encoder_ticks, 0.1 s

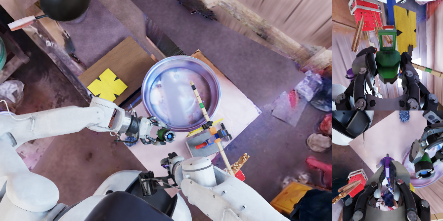R joints 48 -66 -35 -125 -19 -31 27, 263 7 271, -1 36 -93, 70 67 25, 8. L joints -119 28 136 -120 -132 28 15, 348 70 220, 26 -84 -48, 96 22 15, 43. Camera 236 -1 1176, 19 12 -97, 51 -86 0
2593,1300,1655,625,1829,1690,2352,8,699,2369,3590,685,543,2372,2222,43

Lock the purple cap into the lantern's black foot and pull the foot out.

2607,1328,1674,645,1932,1708,2389,0,699,2369,3590,685,543,2372,2222,0
